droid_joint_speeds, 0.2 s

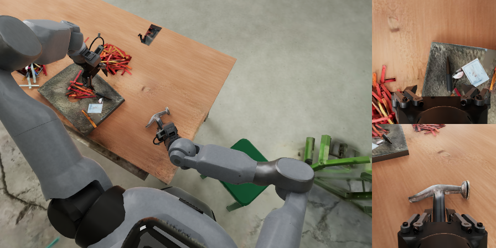R joints 5 86 -76 99 93 -21 42, 359 280 761, 38 60 -71, 85 -53 0, 29. L joints 102 44 -6 -76 -43 -27 39, 383 616 842, 1 0 -100, -100 3 -1, 89. Camera 103 7 1697, 32 18 -93, 48 -88 0

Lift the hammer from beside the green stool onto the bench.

[-0.03, -0.01, 0.04, 0.01, -0.06, -0.02, 0.00, 0.45, 0.00, 0.00, 0.00, 0.00, 0.00, 0.00, 0.00, 0.00]
